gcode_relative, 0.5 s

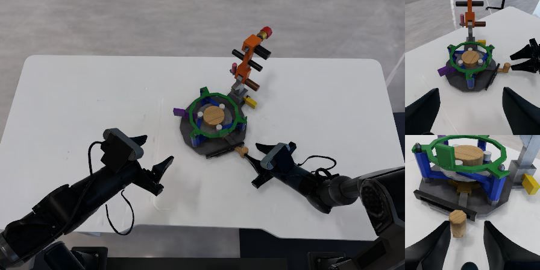R 297 -122 57, 62 63 -47, 72 -70 2, 35. L 230 116 235, 67 -52 -53, -62 -79 0, 69. Camera 2 1 852, 40 2 -92, 2 -100 -1

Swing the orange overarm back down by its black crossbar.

T1 G91 G1 X84.7 Y-15.4 Z76.2 A1.4 B-12.6 C3.6 S35.6
T2 G91 G1 X0.0 Y0.0 Z0.0 A0.0 B0.0 C0.0 S69.6
